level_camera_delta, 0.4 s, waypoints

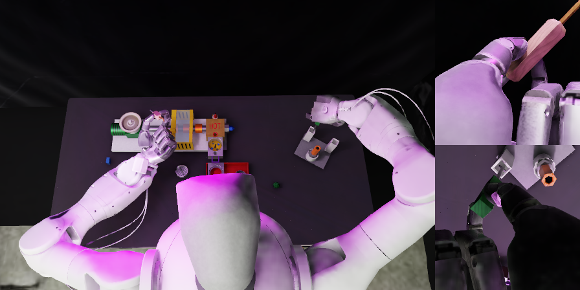R 352 1063 495, 21 91 37, 87 0 -50, 12, tips -45 -83 197, -44 -103 196, -28 -77 98, -6 -78 91, 12 -85 82. L -182 923 441, 4 -91 41, 92 19 33, 13, tips -43 86 192, -44 107 193, -26 79 99, -6 81 93, 13 87 83. Camera 1262, 0 94 35, 100 0 0

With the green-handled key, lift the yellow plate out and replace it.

R363487502496481495488 L500500500500500500487t500500500i500500500m500500500r500500500
